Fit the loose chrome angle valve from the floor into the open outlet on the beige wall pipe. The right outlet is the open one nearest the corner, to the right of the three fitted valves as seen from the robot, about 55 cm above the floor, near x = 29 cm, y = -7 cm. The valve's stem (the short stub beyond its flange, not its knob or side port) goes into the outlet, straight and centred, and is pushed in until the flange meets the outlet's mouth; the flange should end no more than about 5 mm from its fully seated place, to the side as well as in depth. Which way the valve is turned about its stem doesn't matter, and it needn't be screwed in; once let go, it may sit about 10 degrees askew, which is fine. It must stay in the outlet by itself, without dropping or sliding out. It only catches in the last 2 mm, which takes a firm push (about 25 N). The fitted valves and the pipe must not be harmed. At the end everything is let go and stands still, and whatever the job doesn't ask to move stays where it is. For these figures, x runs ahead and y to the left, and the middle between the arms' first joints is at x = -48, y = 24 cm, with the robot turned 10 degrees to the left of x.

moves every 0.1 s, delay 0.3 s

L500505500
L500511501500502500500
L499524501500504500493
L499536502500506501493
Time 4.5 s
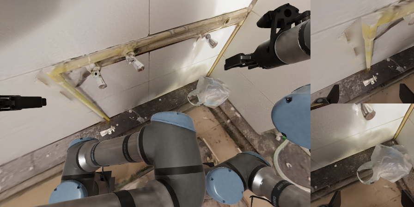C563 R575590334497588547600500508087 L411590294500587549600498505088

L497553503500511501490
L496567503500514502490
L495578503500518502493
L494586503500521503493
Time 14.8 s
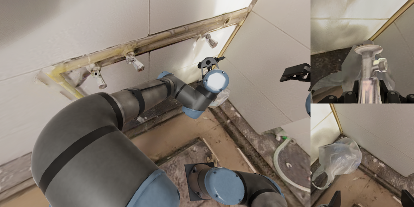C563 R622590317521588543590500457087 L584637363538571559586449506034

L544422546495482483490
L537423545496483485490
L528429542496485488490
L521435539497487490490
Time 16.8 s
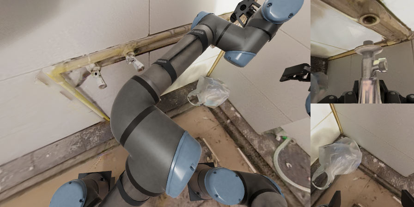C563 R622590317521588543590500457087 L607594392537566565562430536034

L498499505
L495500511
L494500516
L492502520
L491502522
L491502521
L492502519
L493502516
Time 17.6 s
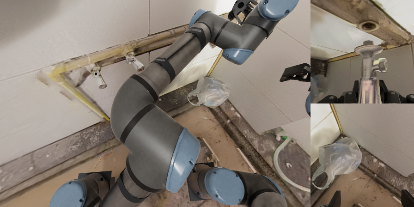C563 R622590317521588543590500457087 L605593396537566566561430536034

L494502514
L495502511
L496502509
L497502507
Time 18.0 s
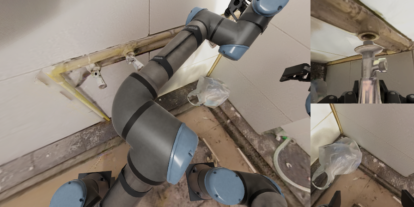C563 R622590317521588543590500457087 L603593400537566566561430536034

L497502505
L497501505
L496501505
L497501505
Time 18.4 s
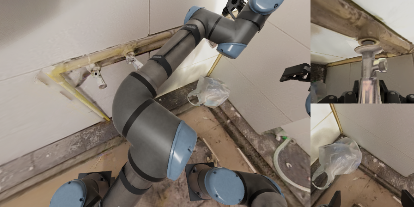C563 R622590317521588543590500457087 L602594402537566565561430536034

L496501505
L496501506
L495501506
L494501507
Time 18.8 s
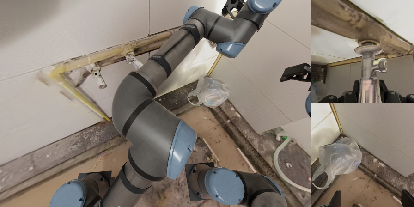C563 R622590317521588543590500457087 L602593402538566565562430536034

L493501507
L494501507
L495502505
L496502505
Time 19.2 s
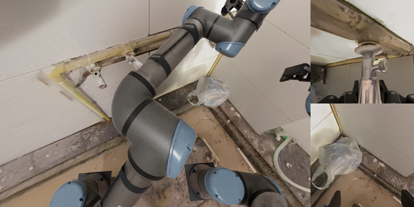C563 R622590317521588543590500457087 L601593403538566565562430535034

L496502505
L496502505
L496502505
L496502505
L496502505
L496501505
L496502505
L496502505
L496502505
L496502505
L496502505
L496502505
L496502505500499500522
L496502504500499500522
L496502504500499500522
L496502504500499500522
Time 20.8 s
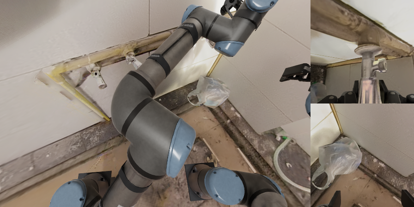C563 R622590317521588543590500457087 L601593404538566565562430535034

L498502502500499500514
hold
hold
hold
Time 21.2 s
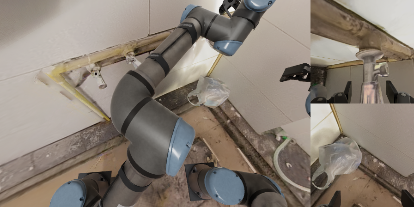C563 R622590317521588543590500457087 L599594405537566565561430536055

hold
hold
hold
hold
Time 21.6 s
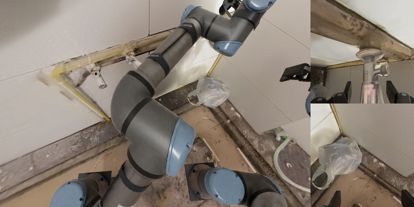C563 R622590317521588543590500457087 L600594405537566566561429536055

L499498498500500500509
L497496495500500500509
L495489486500500500509
L493481478500500500508
L494475466
L495472457
L498474455
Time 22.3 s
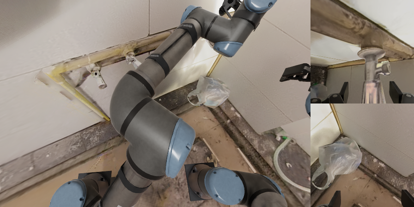C563 R622590317521588543590500457087 L599593403537566566561430536064

L501477456
L502483464
L502487472
L502491481
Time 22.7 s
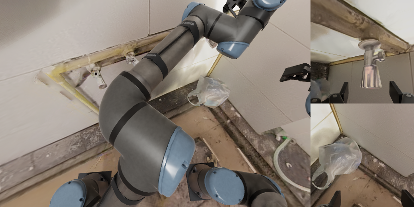C563 R622590317521588543590500457087 L598587392537566565561430536064

L501493489
L500495494
L500496497
L499497498
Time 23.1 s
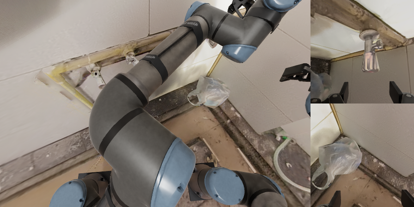C563 R622590317521588543590500457087 L599585387537566565561430536064

L499497499
L499497499
L500498499
hold
hold
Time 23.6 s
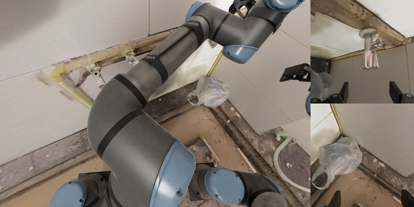C563 R622590317521588543590500457087 L599584386537566565561430536064

hold
hold
hold
hold
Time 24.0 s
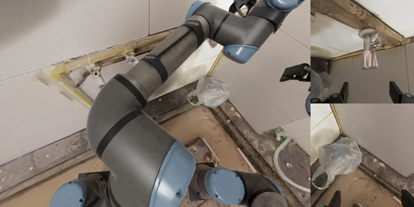C563 R622590317521588543590500457087 L599584386537566566561430536064

hold
hold
hold
hold
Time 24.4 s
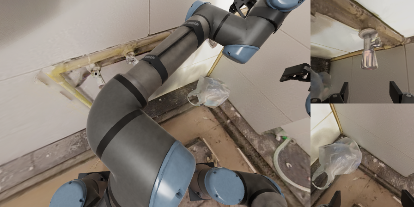C563 R622590317521588543590500457087 L599584386537566566561430536064

hold
hold
hold
hold
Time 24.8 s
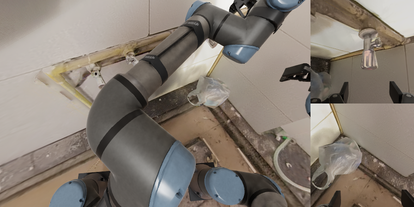C563 R622590317521588543590500457087 L599584386537566566561430536064

done
